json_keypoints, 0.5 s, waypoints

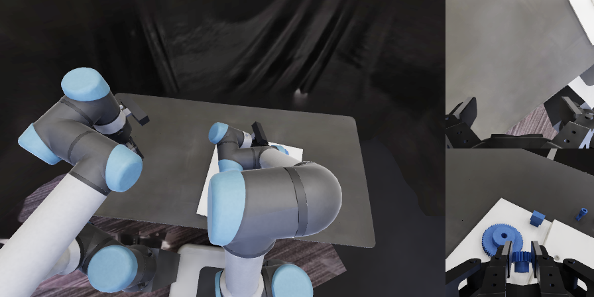R 469 -227 74, 8 -81 -59, -94 -26 23, 20. L 324 255 297, -3 0 -100, -66 -75 2, 85. Camera 40 -42 951, 44 3 -90, 10 -100 2
{"right": {"points": [459.0, -130.3, 144.6, 487.4, -221.7, 69.6, 450.1, -232.2, 78.8]}, "left": {"points": [327.9, 255.6, 416.5, 289.5, 216.1, 297.7, 358.9, 294.8, 295.4]}}

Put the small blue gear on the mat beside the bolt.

{"right": {"points": [453.1, -261.3, 196.5, 460.2, -302.6, 83.7, 442.2, -310.6, 87.2]}, "left": {"points": [327.9, 255.6, 416.4, 289.4, 216.1, 297.6, 358.9, 294.8, 295.3]}}
